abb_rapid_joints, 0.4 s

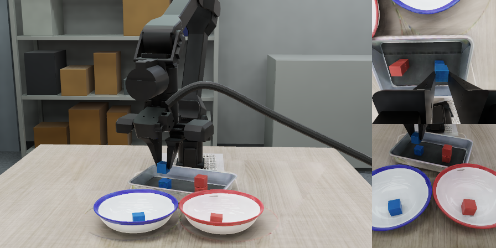R joints -16 69 42 -65 0 4, 156 -45 60, -3 1 -100, -34 -94 0, 16. Camera 1031 36 342, -97 -4 -23, -5 100 0
MoveAbsJ [-16.3,68.9,41.8,-64.5,-0.2,3.6], vmax, fine, tool0;
g_MoveTo 15.6;

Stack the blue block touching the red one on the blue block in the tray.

MoveAbsJ [-16.4,67.3,40.6,-64.8,-0.2,4.2], vmax, fine, tool0;
g_MoveTo 8.9;
